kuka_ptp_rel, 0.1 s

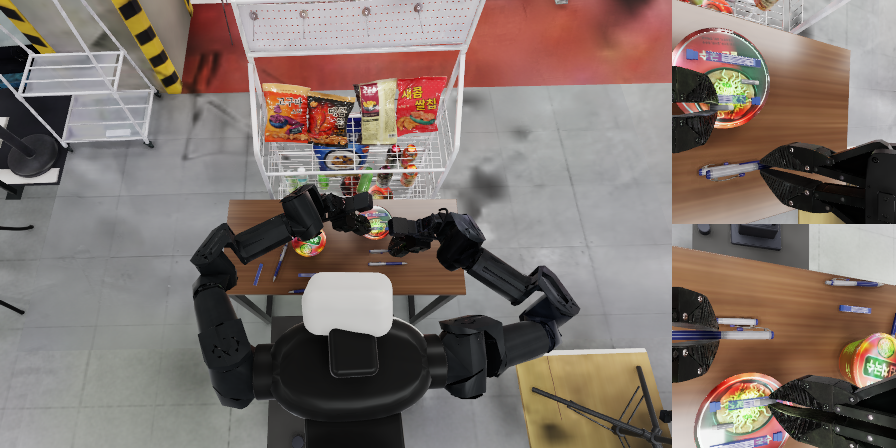R joints -26 -61 41 -128 -4 50 65, 354 -172 114, 1 44 -90, 100 -3 0, 8. L joints -60 22 -71 -97 26 55 -42, 430 -99 121, -2 -59 -81, -100 4 0, 5. Camera -11 23 1354, 35 -1 -94, -6 -100 -1

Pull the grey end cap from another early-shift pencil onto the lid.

R: GRIP(0.0)
L: PTP_REL {A1 -0.35, A2 -1.49, A3 -0.63, A4 3.32, A5 -0.69, A6 -2.02, A7 -0.39}
L: GRIP(0.0)
